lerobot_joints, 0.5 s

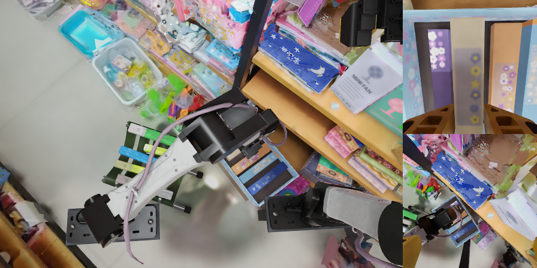R joints -13 77 97 -84 -5 -11, 273 -279 308, 45 -2 -89, -2 -100 1, 94. L joints -58 162 86 -2 0 -1, 237 -142 -252, 13 -17 -98, -84 -54 -1, 22. Camera -2 27 704, 28 -2 -96, -6 -100 0
{"right_j1.pos": -13.0, "right_j2.pos": 77.0, "right_j3.pos": 97.3, "right_j4.pos": -83.9, "right_j5.pos": -4.6, "right_j6.pos": -10.6, "right_grip.pos": 100, "left_j1.pos": -58.0, "left_j2.pos": 162.0, "left_j3.pos": 86.3, "left_j4.pos": -2.1, "left_j5.pos": -0.3, "left_j6.pos": -0.9, "left_grip.pos": 23}

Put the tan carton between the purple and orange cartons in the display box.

{"right_j1.pos": -13.0, "right_j2.pos": 77.0, "right_j3.pos": 97.3, "right_j4.pos": -83.9, "right_j5.pos": -4.6, "right_j6.pos": -10.6, "right_grip.pos": 100, "left_j1.pos": -58.0, "left_j2.pos": 164.0, "left_j3.pos": 87.9, "left_j4.pos": -1.4, "left_j5.pos": -0.1, "left_j6.pos": -0.9, "left_grip.pos": 18}
